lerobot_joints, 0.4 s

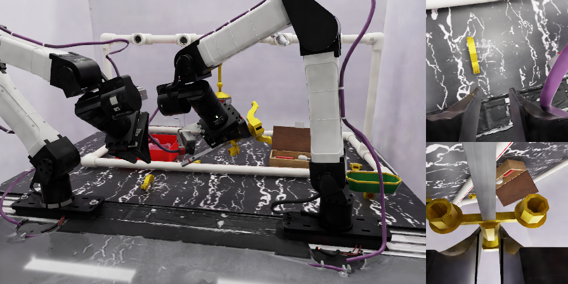R joints 76 99 72 -75 39 -39, 179 -104 154, 57 -32 -76, 76 56 34, 20. L joints -95 50 33 -54 -48 -80, 87 131 111, 72 -29 -63, -20 -96 21, 38. Camera -589 -155 383, 94 15 -31, 16 -99 0
{"right_j1.pos": 76.2, "right_j2.pos": 98.7, "right_j3.pos": 72.0, "right_j4.pos": -75.5, "right_j5.pos": 38.6, "right_j6.pos": -39.1, "right_grip.pos": 22, "left_j1.pos": -95.1, "left_j2.pos": 50.0, "left_j3.pos": 33.2, "left_j4.pos": -54.2, "left_j5.pos": -47.8, "left_j6.pos": -80.1, "left_grip.pos": 41}

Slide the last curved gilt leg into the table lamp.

{"right_j1.pos": 67.3, "right_j2.pos": 108.3, "right_j3.pos": 87.7, "right_j4.pos": -86.6, "right_j5.pos": 20.3, "right_j6.pos": -19.4, "right_grip.pos": 6, "left_j1.pos": -101.2, "left_j2.pos": 61.0, "left_j3.pos": 20.7, "left_j4.pos": -44.3, "left_j5.pos": -54.5, "left_j6.pos": -97.9, "left_grip.pos": 42}
